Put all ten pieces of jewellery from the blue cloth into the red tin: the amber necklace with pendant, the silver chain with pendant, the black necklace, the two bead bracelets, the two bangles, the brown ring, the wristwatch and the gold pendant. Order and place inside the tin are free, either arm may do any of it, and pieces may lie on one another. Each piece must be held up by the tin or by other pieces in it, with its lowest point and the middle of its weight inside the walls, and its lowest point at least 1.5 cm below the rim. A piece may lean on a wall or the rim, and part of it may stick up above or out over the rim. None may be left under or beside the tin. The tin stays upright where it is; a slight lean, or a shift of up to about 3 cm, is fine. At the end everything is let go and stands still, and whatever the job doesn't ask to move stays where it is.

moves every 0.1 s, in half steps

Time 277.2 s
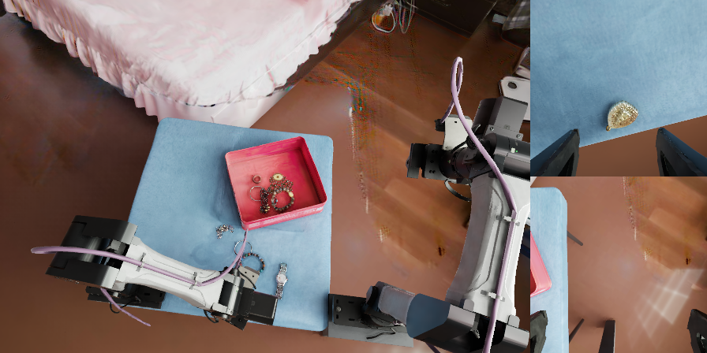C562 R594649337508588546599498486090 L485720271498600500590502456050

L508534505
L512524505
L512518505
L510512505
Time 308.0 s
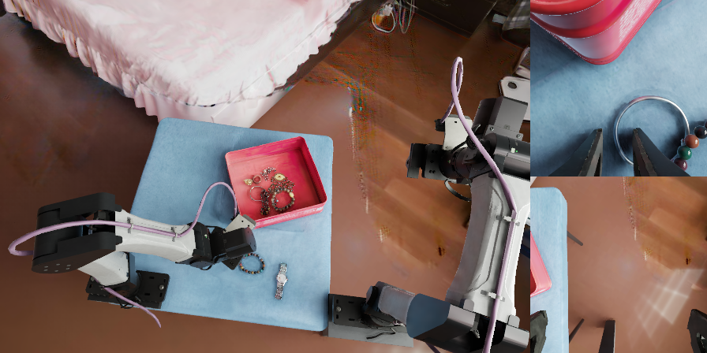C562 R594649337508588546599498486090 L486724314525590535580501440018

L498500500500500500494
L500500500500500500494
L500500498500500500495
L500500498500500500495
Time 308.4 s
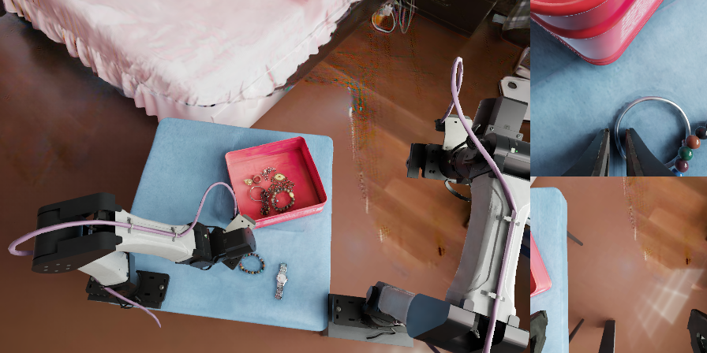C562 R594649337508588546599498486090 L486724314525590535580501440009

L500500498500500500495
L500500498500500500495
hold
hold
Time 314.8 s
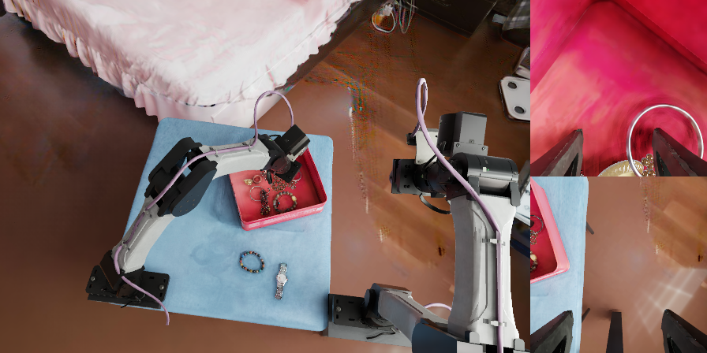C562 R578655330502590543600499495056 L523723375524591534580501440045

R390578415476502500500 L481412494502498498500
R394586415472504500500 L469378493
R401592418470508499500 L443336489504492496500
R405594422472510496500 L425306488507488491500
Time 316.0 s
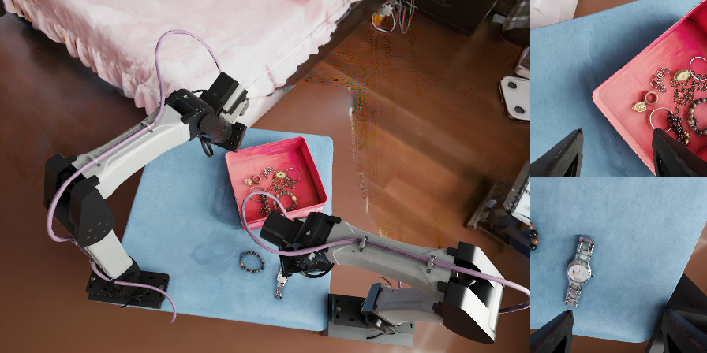C562 R526703295503600502599496514056 L480672370518589541592499462045

R435584469493504507500 L337404454504472500500
R448572478494504504500 L335412450504472500500
R469552485496504504500 L335422448502476500500
R481538490 L339428443502480500500
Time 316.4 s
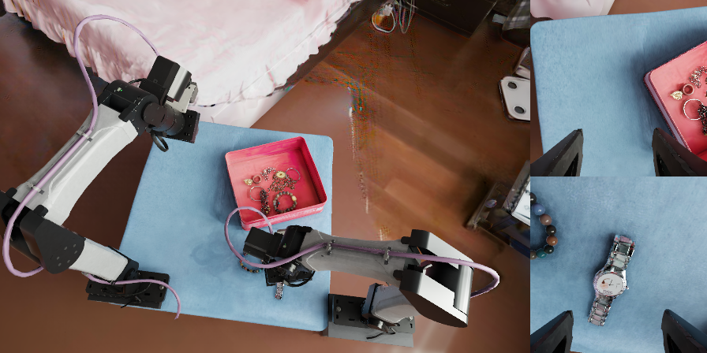C562 R518713292501600499599499513056 L454659367510588546598499479045

R493524493 L345440443500484500500
R501516494 L352448440500488500500
R507512493 L373458443500496498500
R511510491497500494500 L391462445502500498500
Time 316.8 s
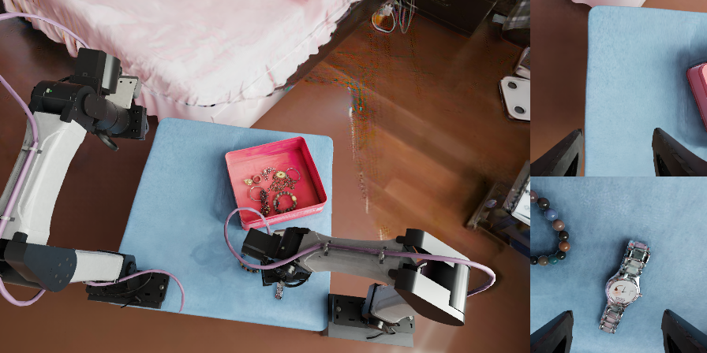C562 R516714292498600500599502512056 L430653363504589546600500492045

R515510491497500492500 L420466453504506498500
R517510491497500492500 L442466459506510497500
R517510491497500492500 L469468467508512497500
R517510491497500492500 L484466471510512497500
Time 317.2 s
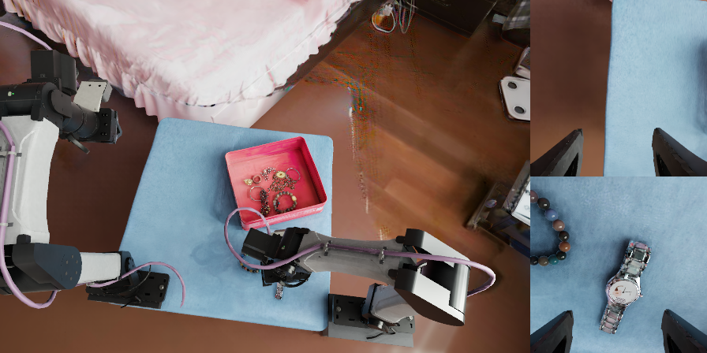C562 R516715292498600500599502512056 L415653359503590543600499495045

R515510491497500492500 L500466476512512497500
R515508491497500492500 L506466479512510499500
R513508493497500492500 L512466481514508499500
R513506493497500492500 L513466483514506499500
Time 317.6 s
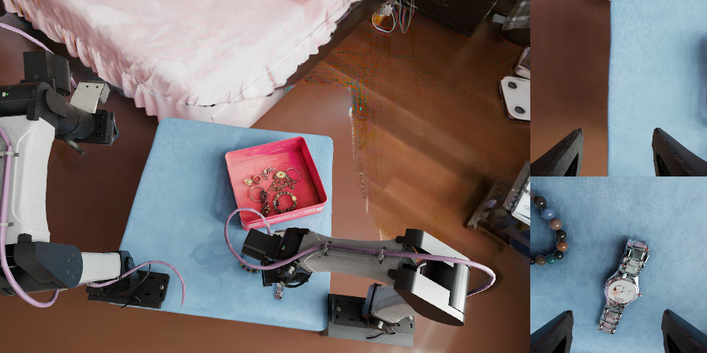C562 R516715292498600499599502511056 L414653359505590542600499492045

R513506493497498492500 L511466483512504499500
R511506493497498494500 L511468483512504499500
R511506493497498494500 L511468483512502499500
R511506493499500494500 L511468483512502499500
R511506493499500494500 L511468483512502499500
R513506493499500492500 L509468483512502499500
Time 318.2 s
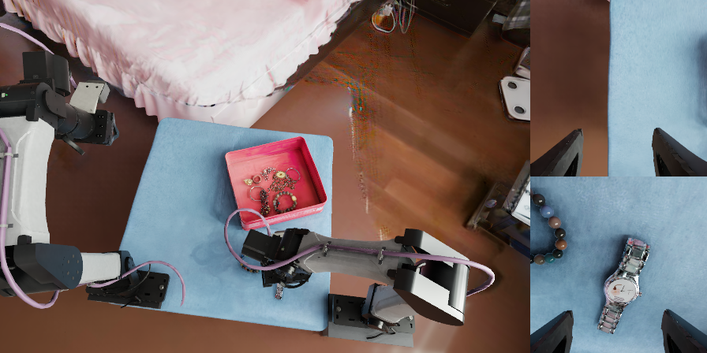C562 R516715291498600499599502512056 L414653358505590543600499491045

R514506495499500494500 L509468483512502497500
R512506495499500494500 L509472485510502497500
R514506497499498494500 L509478489508502497500
R512504497499498494500 L507482491508502499500
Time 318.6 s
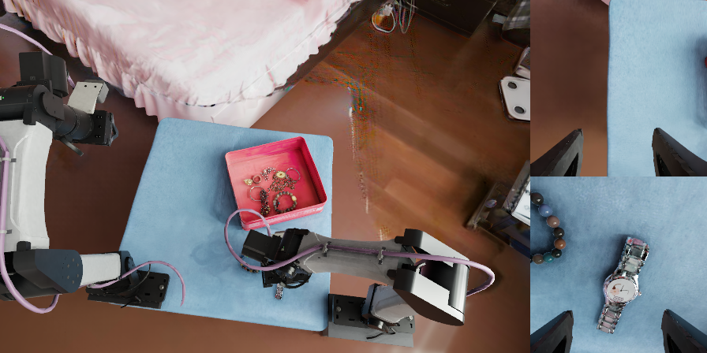C562 R516715291498600499599502511056 L415651358505589545600499491045

R512504497499498494500 L507482491508502499500
R512504497499500494500 L507482491508502499500
R512504497499500494500 L505482492508502499500
R512504497499500494500 L505482492508502499500
R512504497499498494500 L505484492506502499500
R512504497499498494500 L505488494
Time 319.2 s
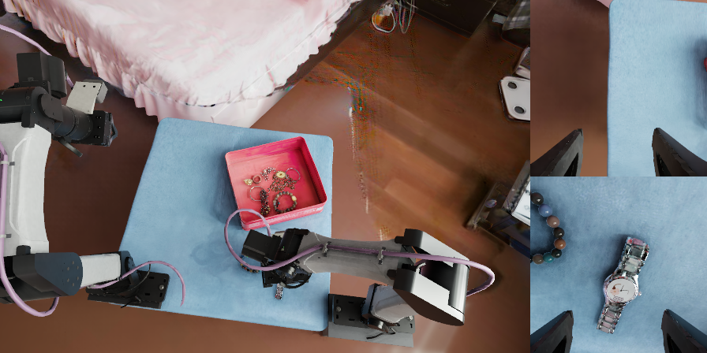C562 R516715291498600499599502511056 L415650357505589546600499491045

R512504497499498494500 L506490496
R512504497499500494500 L506490496
R512504497499500494500 L506490496
R512504497499500494500 L506490496
R512504497499500494500 L504490496
R510516497499500494500 L504490496
R508528497499500494500 L504490496
R504540498 L504490496
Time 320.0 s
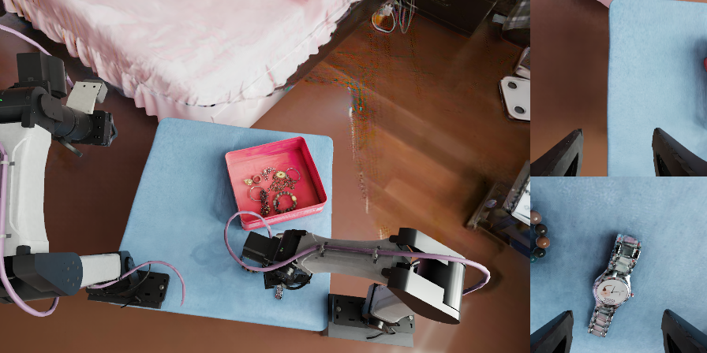C562 R518718290502600498599498512056 L415650357505589546600499491045

R496542502 L504490496
R490536505 L504490496
R487530507504500506500 L504490496
R485520509504500506500 L504490496
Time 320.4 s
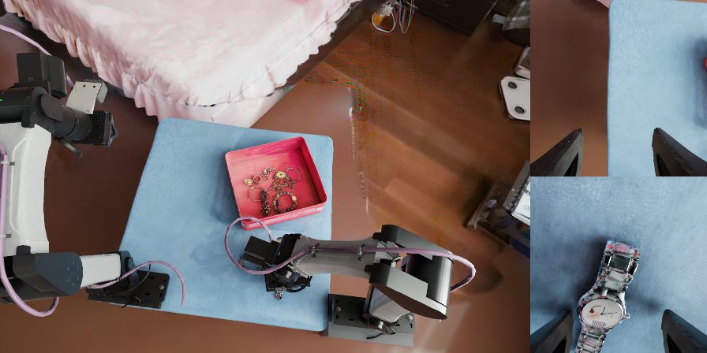C562 R519724290504600497599496512056 L415650357505589546600499491045

R485516509504500506500 L504490496
R487510507504500506500 L504490496
R489510507 L502492496
R491510507 L502498498
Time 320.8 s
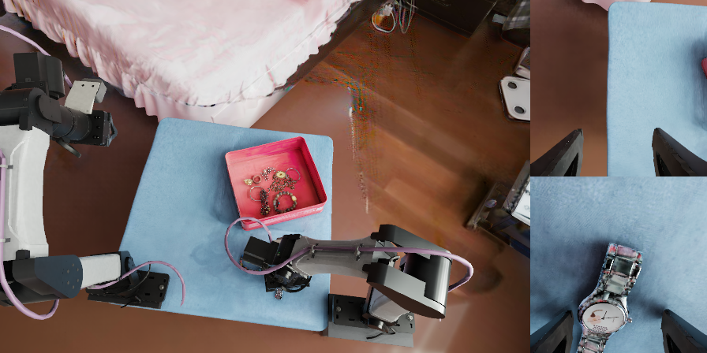C562 R519724290504600497599497512056 L415649356506588548600499490045

R491510507
R491510507
R491510507
R491510507
R491510507
R491510507502500504460
R491510507502500504460
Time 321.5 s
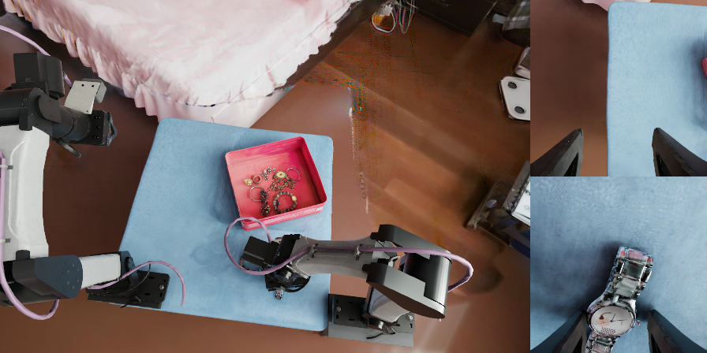C562 R518724290501600497599499512035 L415649356506588548600499490045

R497508506502500500462
R500508504502502500470
R500508504502502500470
R500508504502500500470
R501494506
R501480506
R504442522
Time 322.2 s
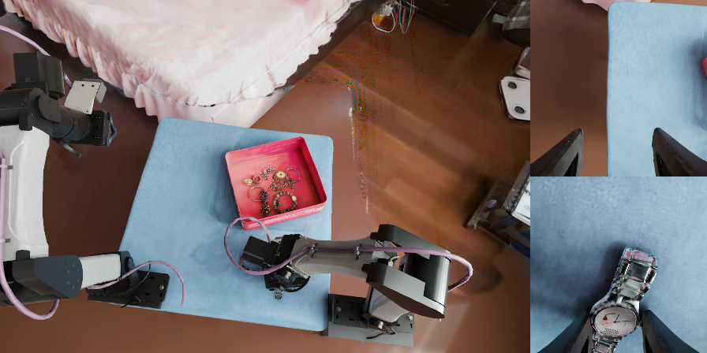C562 R517724290501600498599499512031 L415649356506588548600499490045

R507404538
R506370576
R517360603
R535382626500496496490
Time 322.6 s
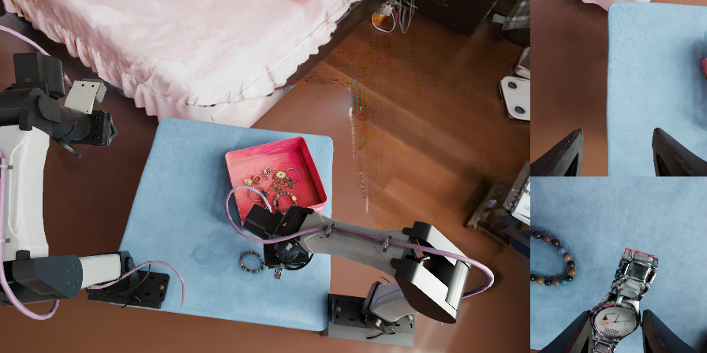C562 R517706303498600499600502508031 L415649356506588548600499490045

R547404630497492492490
R552436640495488488490
R550460644495486488490
R547478647495484490490
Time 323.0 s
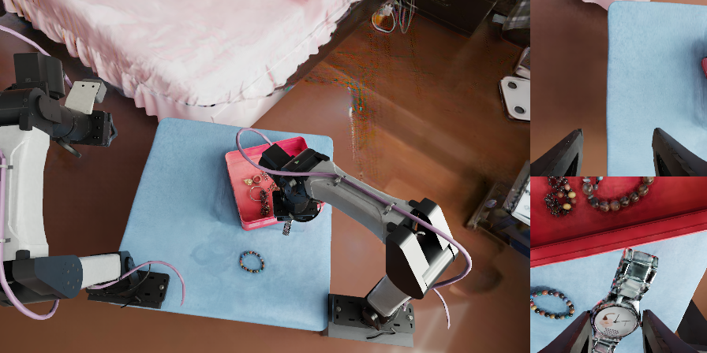C562 R523697328501600498600499505031 L415649356506588547600499490045

R541486649497484494490
R533504630500486496490
R526522612500486498490
R518554569498488498490
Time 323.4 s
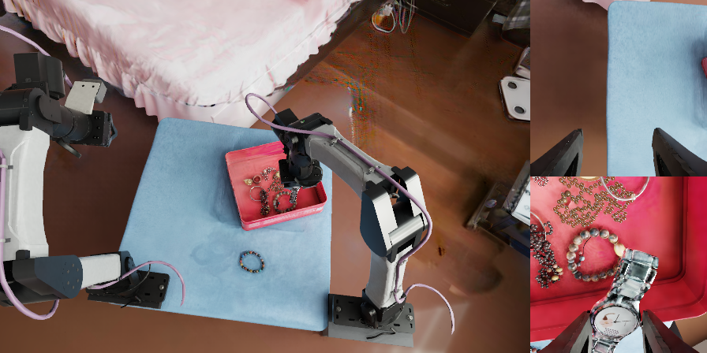C562 R527698347502600497600498508031 L415649356506588547600499490045

R510578545500490500490
R506580524502492502490
R504576518506496501490
R502558518508498503490
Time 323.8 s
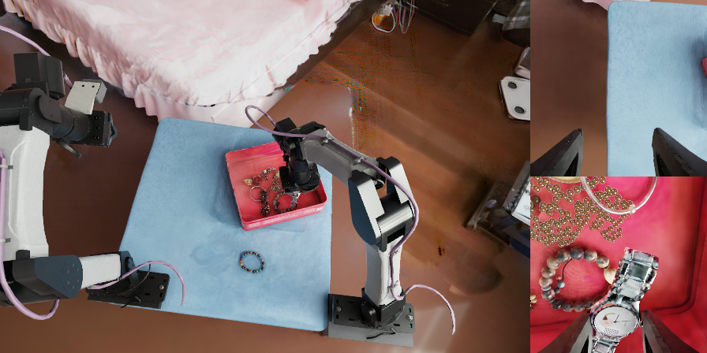C562 R529711349505600493599496512031 L415649356506588547600499490045

R500544520508498503490
R498530522508498503490
R500524520508500503490
R501518516506500503490
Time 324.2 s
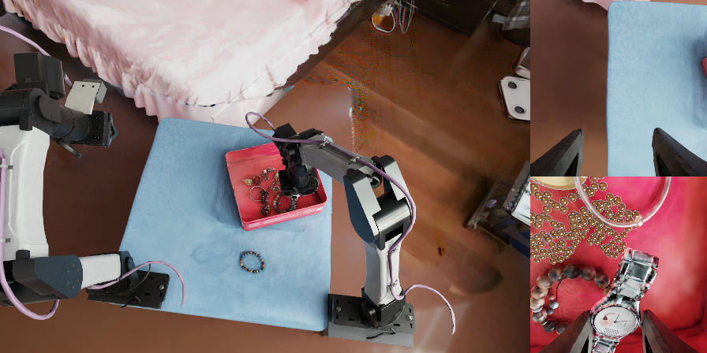C562 R529717350504600495599497512031 L415649356506588547600499490045

R503516512
R501512514
R503512512
R503508512
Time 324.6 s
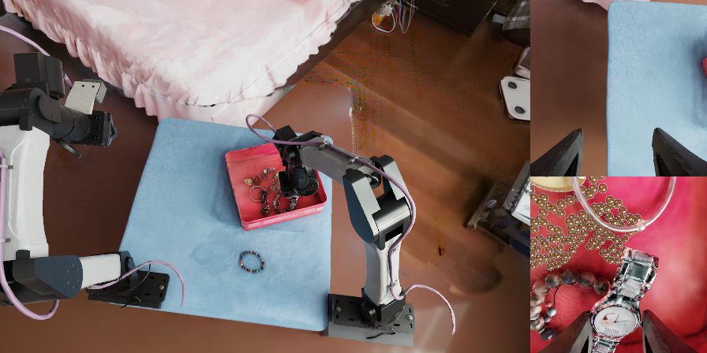C562 R529719350503600496599497512031 L415649356506588547600499490045

R503506510
R503504512
R503504510
R503504510
R503504510
R503504510
R503504510
R503504510
R505502510
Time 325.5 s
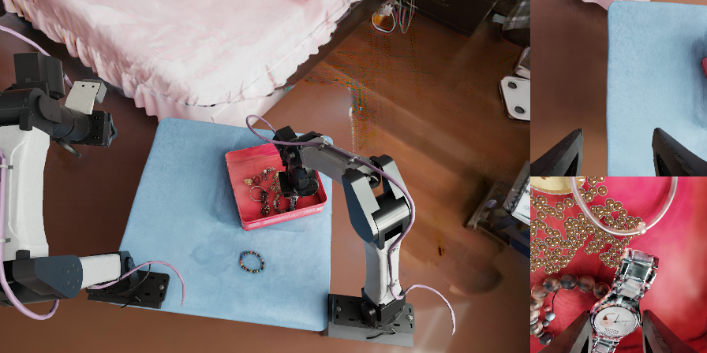C562 R529720350503600496599498512031 L415649356506588547600499490045

R503500508
R503500506
hold
hold
